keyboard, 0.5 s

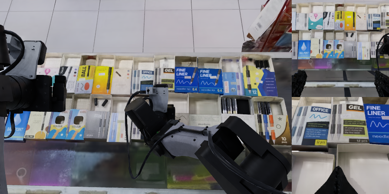R -5 814 407, 4 62 78, 100 -1 -4, 1. L -244 519 296, 0 87 49, 100 2 -5, 94. Camera 846, -5 88 47, 100 5 0

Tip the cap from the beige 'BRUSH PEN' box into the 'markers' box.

R> a1 r49 w1 x1
